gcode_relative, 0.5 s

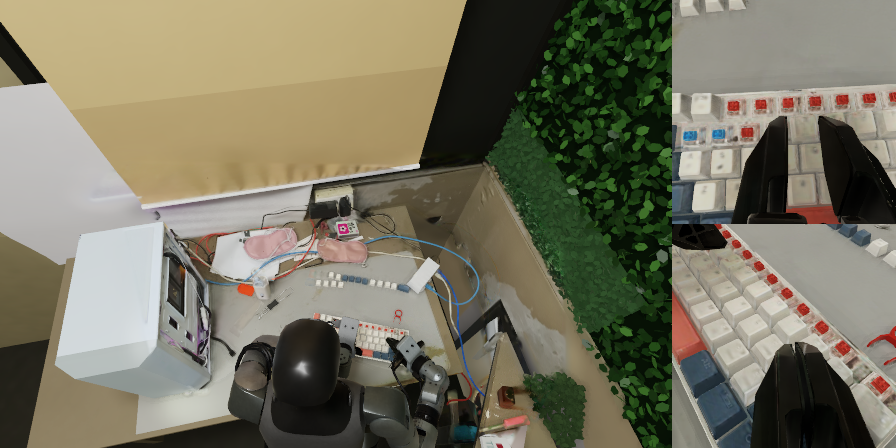R 207 -187 39, 62 66 -42, 74 -67 3, 0. L 230 -67 48, 74 -15 -65, -20 -98 -1, 18. Camera -83 -43 1145, 52 3 -85, 7 -100 1

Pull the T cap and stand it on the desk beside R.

T1 G91 G1 X0.2 Y0.0 Z-0.2
T2 G91 G1 X1.0 Y0.1 Z0.8 A0.0 B0.0 C0.0 S17.7
